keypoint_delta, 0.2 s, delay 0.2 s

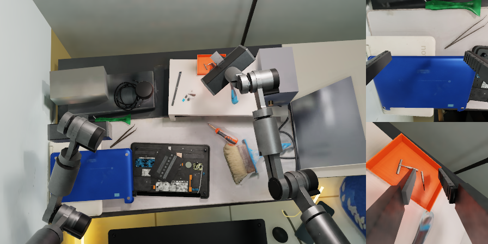R 111 1200 528, -13 81 56, 75 -29 60, 29. L -291 1182 266, -6 99 11, 100 5 7, 92. Camera 1310, 0 97 26, 100 0 0

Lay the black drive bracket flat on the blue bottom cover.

R501471500475510480525489521 L500502498500500503500501501
